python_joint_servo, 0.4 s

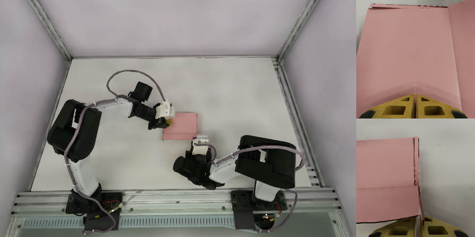R joints 72 101 26 20 64 52, 231 -90 37, 93 -5 -37, -6 -100 -2, 0. L joints -26 109 63 -19 44 56, 311 24 56, -4 -76 -65, -100 4 2, 0. Camera -112 -5 852, 49 -1 -87, -2 -100 0
right.servo_j([1.249, 1.766, 0.456, 0.350, 1.124, 0.911])
right.gripper.move(0.000)
left.servo_j([-0.449, 1.908, 1.106, -0.336, 0.776, 0.972])
left.gripper.move(0.000)

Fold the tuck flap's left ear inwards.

right.servo_j([1.249, 1.766, 0.456, 0.349, 1.124, 0.911])
right.gripper.move(0.014)
